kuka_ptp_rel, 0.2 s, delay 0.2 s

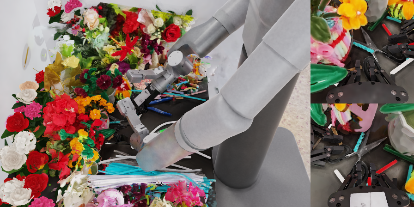R joints 1 11 -38 -61 13 2 -3, 412 -47 19, 70 39 -60, 49 -87 0, 16. L joints -36 15 106 -35 -63 -29 -11, 433 29 18, 52 -69 -49, -80 -60 -1, 15. Camera 284 760 903, 3 -70 -72, -100 -5 1

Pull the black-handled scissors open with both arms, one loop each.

R: PTP_REL {A1 -3.10, A2 0.00, A3 1.25, A4 -6.30, A5 0.87, A6 3.80, A7 -4.42}
R: GRIP(14.4)
L: PTP_REL {A1 -1.84, A2 4.94, A3 0.87, A4 -9.12, A5 1.44, A6 1.88, A7 3.91}
L: GRIP(14.0)
